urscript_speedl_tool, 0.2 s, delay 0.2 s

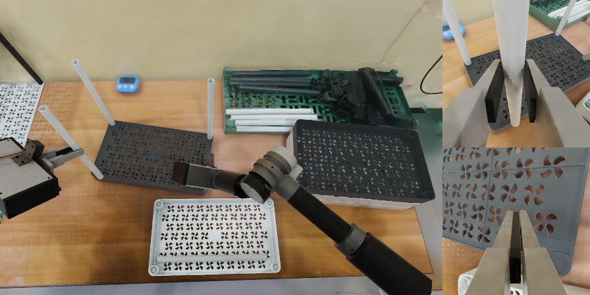R -41 655 245, -40 83 40, 90 43 1, 0. L -289 533 245, 56 52 65, 79 -11 -60, 13. Camera 718, 4 90 44, 100 -5 0

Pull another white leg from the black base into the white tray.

speedl(in_tool([0.054, 0.069, -0.118, 0.41, 0.42, -0.87]), a=5) # right
rq_move(208) # right
speedl(in_tool([-0.023, 0.182, 0.061, 0.34, -0.32, -1.18]), a=5) # left
rq_move(255) # left
